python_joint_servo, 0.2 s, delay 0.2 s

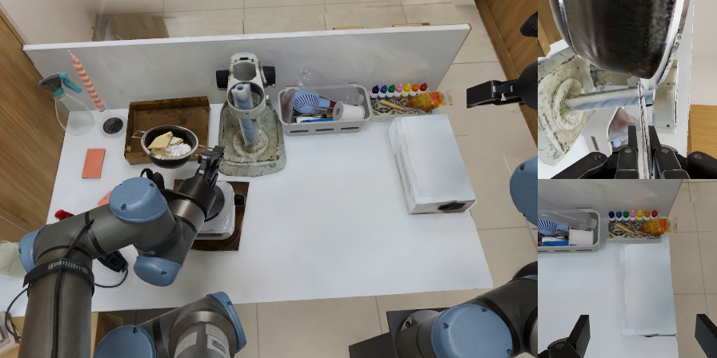R joints -72 -54 -113 -78 83 16, 369 -363 401, 45 1 -89, -1 -100 -2, 87. L joints -71 -65 -142 -174 -54 105, 414 144 198, 91 -30 -29, 26 -14 96, 10. Camera -31 48 954, 44 -2 -90, -6 -100 -1
right.servo_j([-1.264, -0.940, -1.969, -1.354, 1.448, 0.274])
right.gripper.move(0.087)
left.servo_j([-1.233, -1.143, -2.474, -3.038, -0.944, 1.830])
left.gripper.move(0.010)

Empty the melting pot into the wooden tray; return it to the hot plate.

left.servo_j([-0.985, -1.520, -2.275, -3.226, -0.692, 2.226])
left.gripper.move(0.000)
